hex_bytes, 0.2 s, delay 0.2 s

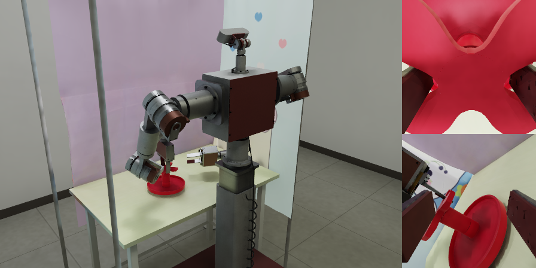R -66 817 1829, -99 7 -12, -2 81 59, 60. L -189 817 1707, 1 100 0, 47 -1 -88, 61. Camera 935, 0 34 94, 100 0 0

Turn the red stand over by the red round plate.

6D57606EF88C730A9E4A394E85062C800800800654
